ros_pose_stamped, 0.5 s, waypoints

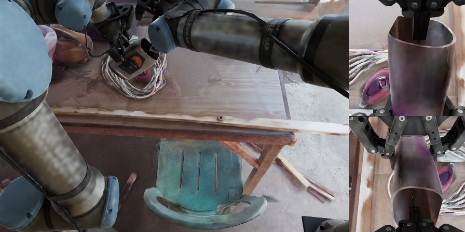R 521 175 203, 0 42 -91, 100 0 0, 1. L 521 262 174, 0 -28 -96, -100 -1 0, 57. Camera -111 -5 764, 56 11 -82, 11 -99 -6
right_pose: {position: {x: 0.5210, y: 0.1751, z: 0.2032}, orientation: {x: -0.689, y: -0.691, z: -0.155, w: 0.153}}
right_gripper: {position: 0.0014}
left_pose: {position: {x: 0.5213, y: 0.2616, z: 0.1740}, orientation: {x: 0.705, y: -0.696, z: 0.099, w: 0.099}}
left_gripper: {position: 0.0571}

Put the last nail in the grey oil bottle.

right_pose: {position: {x: 0.5241, y: 0.1330, z: 0.2067}, orientation: {x: -0.680, y: -0.701, z: -0.150, w: 0.151}}
right_gripper: {position: 0.0167}
left_pose: {position: {x: 0.5213, y: 0.2617, z: 0.1739}, orientation: {x: 0.705, y: -0.696, z: 0.099, w: 0.099}}
left_gripper: {position: 0.0164}
